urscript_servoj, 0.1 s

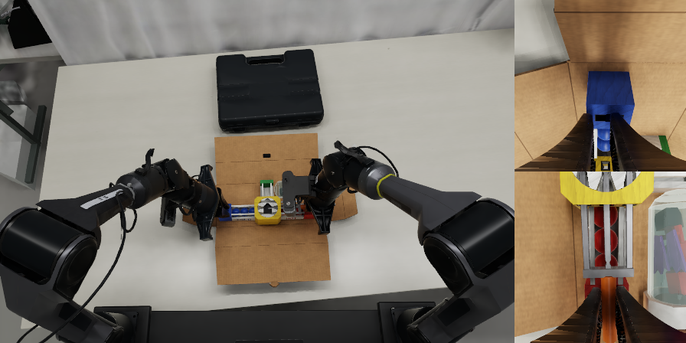R joints 27 105 -55 13 41 -71, 260 -107 52, 0 17 -99, 100 3 0, 9. L joints -25 104 -48 -41 35 -84, 252 90 52, 0 -42 -91, 100 4 -2, 11. Camera -2 1 868, 39 1 -92, -1 -100 -2
servoj([0.4668, 1.8328, -0.9625, 0.2298, 0.7216, -1.2377]) # right
rq_move(231) # right
servoj([-0.4377, 1.8190, -0.8333, -0.7100, 0.6128, -1.4721]) # left
rq_move(226) # left

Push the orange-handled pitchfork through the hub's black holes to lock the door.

servoj([0.5125, 1.8528, -1.0100, 0.2312, 0.7238, -1.1884]) # right
rq_move(255) # right
servoj([-0.4425, 1.8549, -0.8092, -0.6950, 0.6071, -1.4683]) # left
rq_move(230) # left
